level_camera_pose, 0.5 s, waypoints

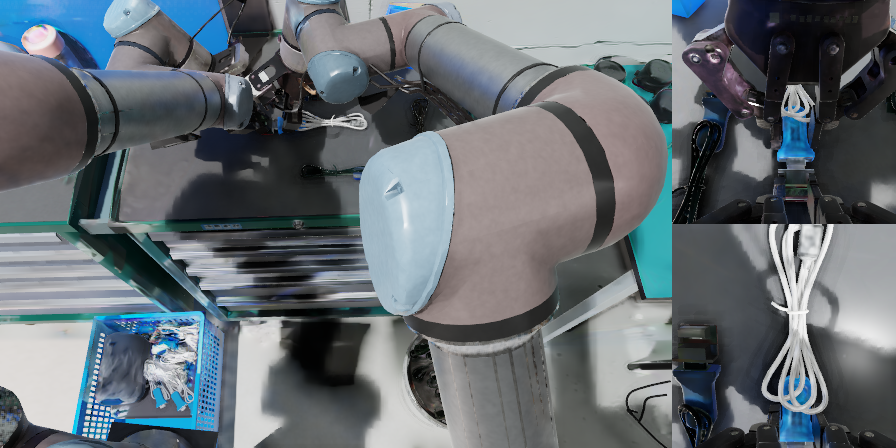R -122 729 582, -26 96 -1, 5 1 -100, 28. L -175 732 580, 48 88 3, 5 0 -100, 20. Camera 751, -3 90 44, 100 4 0
R470682396474596499505501400028 L456683395548588503505500400020

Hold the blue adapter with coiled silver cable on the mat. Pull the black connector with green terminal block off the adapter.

R470683395474596498505500400000 L452682394547588503506500400000
